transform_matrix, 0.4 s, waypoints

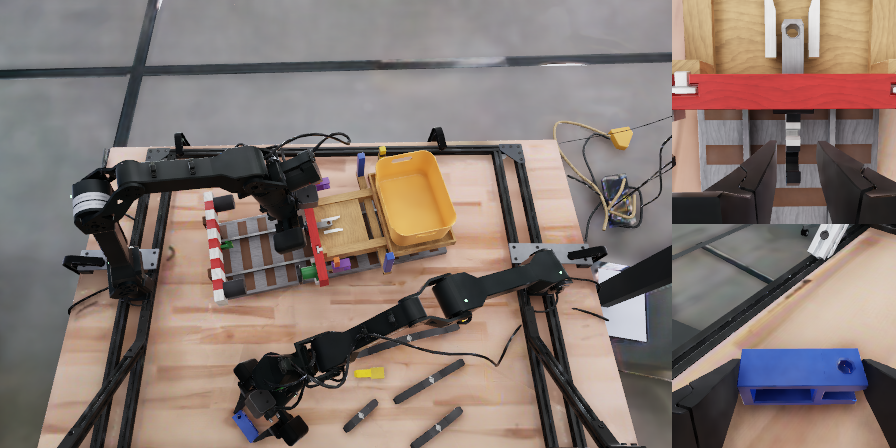R -290 180 23, -56 65 -50, 76 65 0, 63. L 107 87 133, 4 -24 -97, -98 -20 1, 20. Camera -315 -10 1017, 43 1 -90, -1 -100 -1
right matrix: -0.325 0.760 -0.564 -0.290 0.385 0.650 0.655 0.180 0.864 -0.005 -0.504 0.023; gripper: 0.063
left matrix: 0.197 -0.980 0.042 0.107 -0.951 -0.201 -0.235 0.087 0.239 0.007 -0.971 0.133; gripper: 0.020

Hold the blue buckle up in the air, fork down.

right matrix: -0.322 0.762 -0.563 -0.290 0.389 0.648 0.655 0.180 0.863 -0.008 -0.505 0.029; gripper: 0.022
left matrix: 0.195 -0.980 0.040 0.106 -0.951 -0.199 -0.235 0.088 0.238 0.008 -0.971 0.132; gripper: 0.021
